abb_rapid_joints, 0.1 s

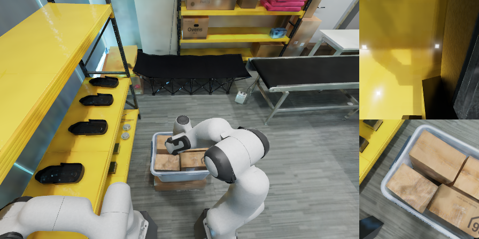R joints 22 9 5 -142 1 158 37, 452 -22 200, 12 8 -99, 55 -83 0, 78. L joints 91 60 29 -85 -14 108 75, -271 766 39, 3 -55 -83, 100 5 1, 4. Camera -124 2 1157, 63 -3 -78, -3 -100 2
T_ROB_R: MoveAbsJ [21.7,8.5,4.5,-141.9,1.5,158.4,36.7], vmax, fine, tool0;
T_ROB_R: g_MoveTo 78.0;
T_ROB_L: MoveAbsJ [90.7,59.6,28.9,-85.4,-14.1,107.7,74.7], vmax, fine, tool0;
T_ROB_L: g_MoveTo 4.2;

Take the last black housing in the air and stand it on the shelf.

T_ROB_R: g_MoveTo 77.9;
T_ROB_L: MoveAbsJ [91.0,60.6,28.6,-84.7,-14.4,108.0,74.6], vmax, fine, tool0;
T_ROB_L: g_MoveTo 0.0;
